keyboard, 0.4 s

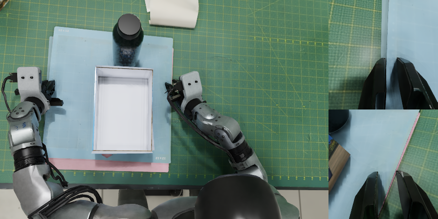R 156 846 186, -42 61 67, 90 21 37, 19. L -173 844 178, 16 72 68, 98 -21 -1, 12. Camera 858, 16 98 13, 99 -16 0

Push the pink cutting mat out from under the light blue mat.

R> a8 s1 x1 L> a8 s1 q1
